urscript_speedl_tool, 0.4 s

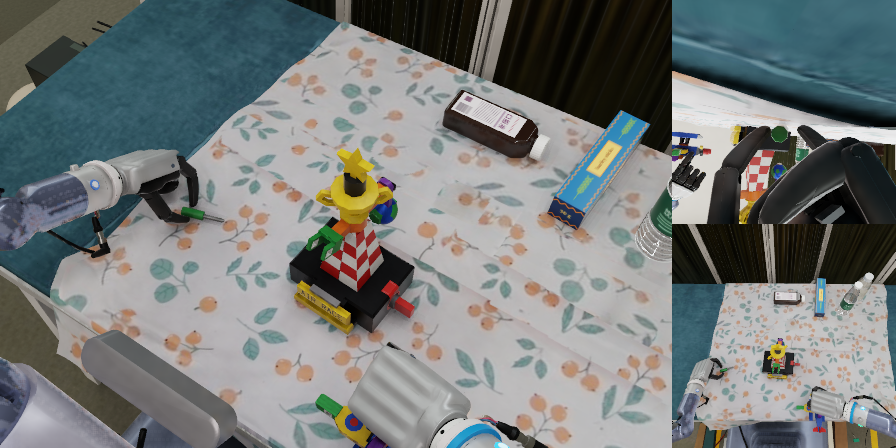R 68 734 253, 0 100 -1, -80 1 60, 23, tips -36 73 128, -36 119 135, -33 84 80, -50 84 71, -68 90 65. L -213 814 589, 79 56 -24, 22 11 97, 23, tips 46 68 129, 50 114 134, 39 83 79, 54 84 68, 70 91 59. Camera 822, 0 82 57, 100 0 0

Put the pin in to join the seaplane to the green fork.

speedl(in_tool([0.000, 0.000, 0.000, 0.00, 0.00, 0.00]), a=5) # right
rq_move(255) # right
set_thumb([0.000, 0.000, 0.000]) # right
set_index([0.000, 0.000, 0.000]) # right
set_middle([0.000, 0.000, 0.000]) # right
set_ring([0.000, 0.000, 0.000]) # right
set_little([0.000, 0.000, 0.000]) # right
speedl(in_tool([0.001, -0.001, 0.002, -0.01, 0.00, 0.01]), a=5) # left
rq_move(255) # left
set_thumb([-0.002, 0.013, -0.003]) # left
set_index([-0.001, -0.010, -0.004]) # left
set_middle([0.000, 0.000, 0.000]) # left
set_ring([0.000, 0.000, 0.000]) # left
set_little([0.000, 0.000, 0.000]) # left
